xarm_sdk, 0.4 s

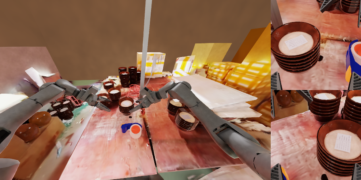R 529 32 194, 29 68 -67, 92 -39 0, 119. L 540 246 194, 22 -71 -67, -96 -30 0, 119. Base. Camera 42 23 644, 86 -1 -51, 0 -100 0
right.set_servo_cartesian([528.9, 32.2, 194.0, -180.0, -47.8, 67.2])
right.set_gripper_position(842)
left.set_servo_cartesian([539.8, 245.7, 193.9, -179.7, -48.1, -73.0])
left.set_gripper_position(841)
base.move(0.0, 0.0, 0.0)

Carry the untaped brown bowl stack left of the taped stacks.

right.set_servo_cartesian([529.1, 32.0, 194.0, -180.0, -47.8, 67.1])
base.move(19.8, 4.2, -0.3)
